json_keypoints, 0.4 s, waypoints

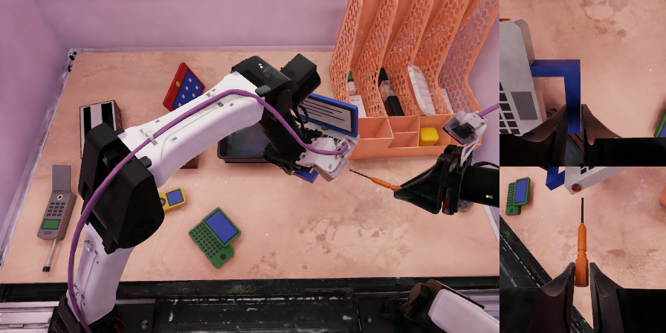R 208 -271 181, 48 72 -49, 64 -68 -36, 13. L 286 -80 126, -24 -47 -85, -80 59 -11, 14. Camera -24 18 701, 48 -1 -88, -1 -100 0
{"right": {"points": [150.2, -357.7, 240.7, 197.6, -259.8, 187.4, 219.0, -282.3, 175.4]}, "left": {"points": [314.1, -23.1, 228.1, 272.3, -70.0, 124.4, 299.5, -89.9, 128.0]}}

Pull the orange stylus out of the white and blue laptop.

{"right": {"points": [148.1, -356.0, 241.7, 199.2, -260.6, 189.0, 212.0, -273.9, 181.2]}, "left": {"points": [314.1, -23.1, 228.1, 277.9, -74.0, 125.2, 293.9, -85.8, 127.3]}}
